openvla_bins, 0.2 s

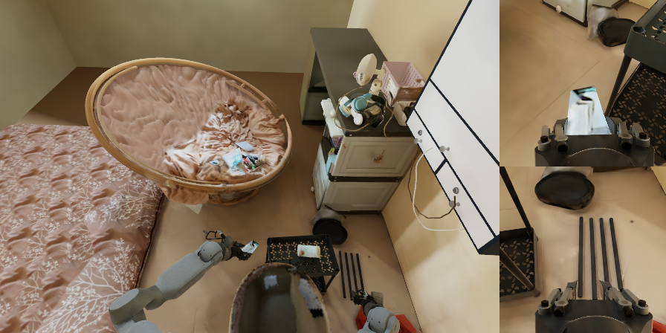R 510 599 1258, 7 10 99, 99 9 -8, 32. L -10 426 1347, 51 21 83, 66 51 -54, 58. Camera 1489, 0 -69 -73

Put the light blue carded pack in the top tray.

128 128 128 128 128 128 86 126 96 97 132 167 162 53
